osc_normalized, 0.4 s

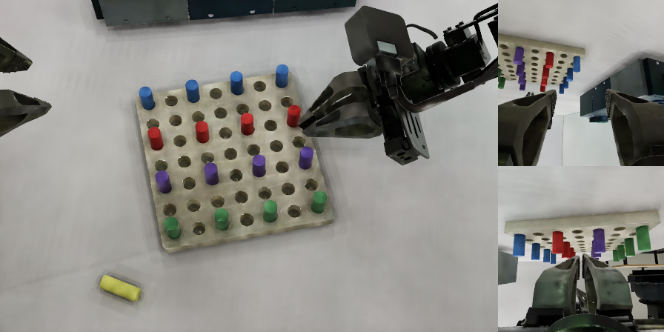R 343 -60 57, -11 80 -59, -99 -12 3, 2. L 348 218 128, 32 -60 -73, 88 48 -1, 49. Camera -1 5 702, 42 0 -91, 0 -100 0

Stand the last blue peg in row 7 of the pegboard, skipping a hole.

[-0.012, -0.100, 0.111, -0.062, -0.009, -0.097, 0.95, -0.011, 0.049, 0.030, 0.013, 0.001, 0.028, -0.48]
